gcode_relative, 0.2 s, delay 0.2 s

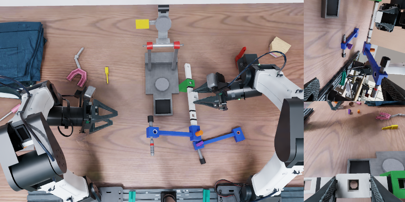R 306 -88 126, -4 95 -31, 100 4 -3, 34. L 235 179 137, 5 -93 -36, 17 -35 92, 65. Camera 22 55 891, 33 0 -94, -1 -100 0

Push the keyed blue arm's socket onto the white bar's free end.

T1 G91 G1 X15.0 Y-38.1 Z1.8 A-0.7 B-0.3 C-6.5 S0.0
T2 G91 G1 X-1.4 Y-11.2 Z5.4 A2.4 B-1.2 C-3.4 S58.7
